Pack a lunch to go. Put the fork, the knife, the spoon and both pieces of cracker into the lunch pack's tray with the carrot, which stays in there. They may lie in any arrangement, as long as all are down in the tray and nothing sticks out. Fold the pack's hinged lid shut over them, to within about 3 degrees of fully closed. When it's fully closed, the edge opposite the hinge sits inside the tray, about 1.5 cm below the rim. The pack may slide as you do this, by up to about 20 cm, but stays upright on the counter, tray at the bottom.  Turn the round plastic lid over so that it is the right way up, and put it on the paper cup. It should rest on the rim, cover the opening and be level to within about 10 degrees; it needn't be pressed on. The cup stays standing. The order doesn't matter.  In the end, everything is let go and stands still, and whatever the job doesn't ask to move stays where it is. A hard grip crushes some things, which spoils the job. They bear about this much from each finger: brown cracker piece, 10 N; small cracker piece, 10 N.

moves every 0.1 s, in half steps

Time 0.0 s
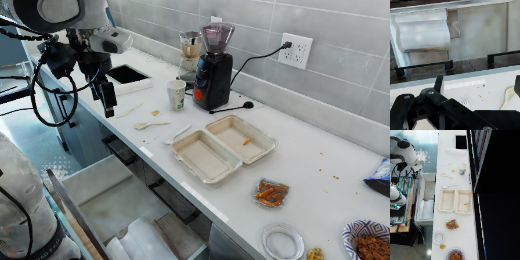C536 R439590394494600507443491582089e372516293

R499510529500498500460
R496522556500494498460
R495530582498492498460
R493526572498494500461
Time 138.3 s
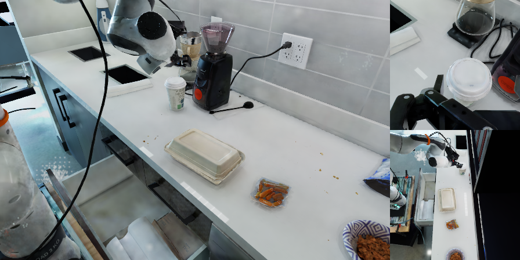C536 R479594481506562578600501492089e419501351

hold
hold
hold
hold
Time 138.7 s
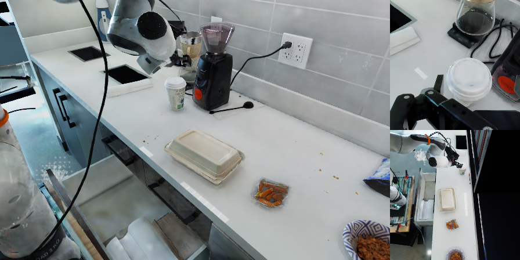C536 R479594481506562578600501492089e419501351

hold
hold
hold
hold
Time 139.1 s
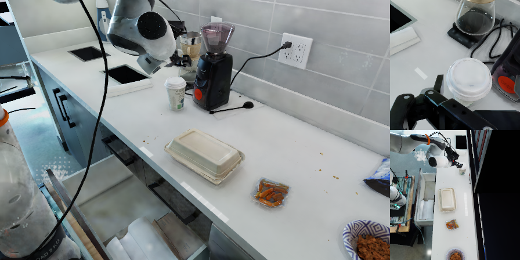C536 R479594481506562578600501492089e419501351

done
